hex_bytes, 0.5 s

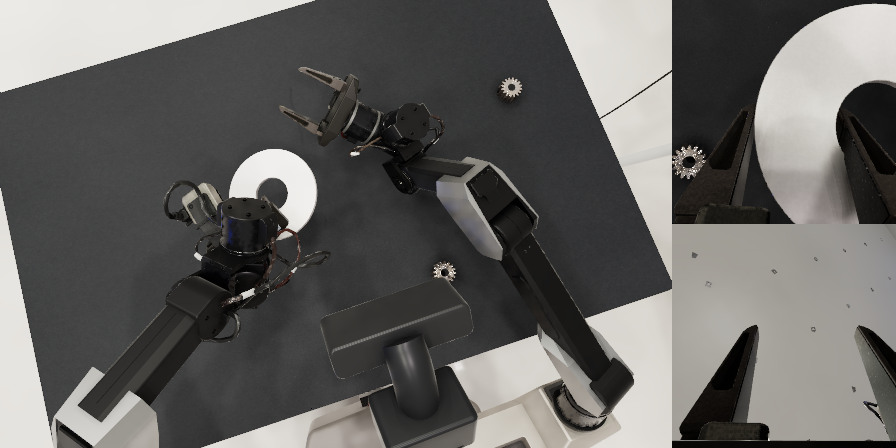R -62 717 354, -88 -35 32, -46 51 -73, 63. L -136 730 160, -14 74 66, 81 -29 51, 47. Camera 930, 0 98 19, 100 0 0

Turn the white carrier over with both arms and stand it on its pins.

8AE6256B777684771C5955089FD7C87A97F3A1BF4C
